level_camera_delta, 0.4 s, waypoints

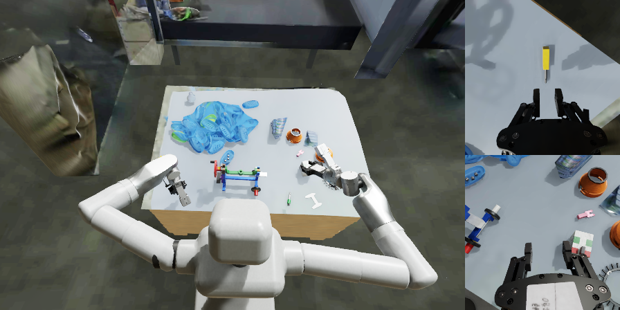R 357 1007 549, -36 64 68, 88 0 47, 40. L -266 1177 487, -2 100 -1, -86 -2 -52, 20. Camera 1243, 1 86 51, 100 -1 0

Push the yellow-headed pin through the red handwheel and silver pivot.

R500500500500500500499 L500525497499500500500
